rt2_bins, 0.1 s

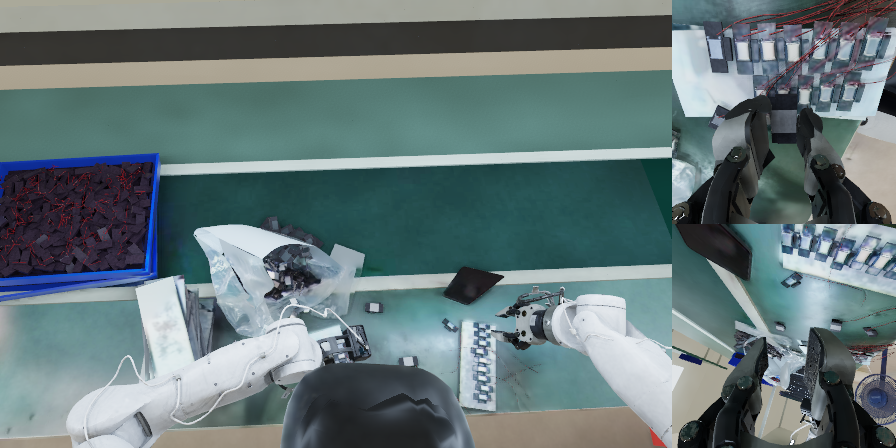R 441 -332 130, 28 43 -86, -96 7 -28, 31. L 344 40 59, 8 -25 -97, -95 -30 0, 19. Camera 76 20 1224, 48 1 -88, 3 -100 1

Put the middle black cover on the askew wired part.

0 128 128 128 128 128 128 187 125 121 127 126 128 130 255
